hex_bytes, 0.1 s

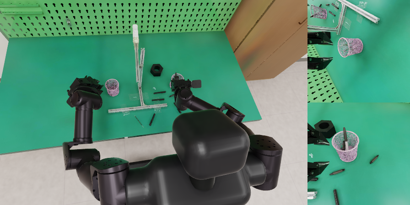R 259 1025 611, 5 87 50, 13 49 -86, 39. L -217 949 540, 30 79 54, -75 -16 64, 29. Camera 1154, 10 90 42, 99 -11 0

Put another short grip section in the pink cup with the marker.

7A98878347CD88E5C6A76800800800800800800BC9
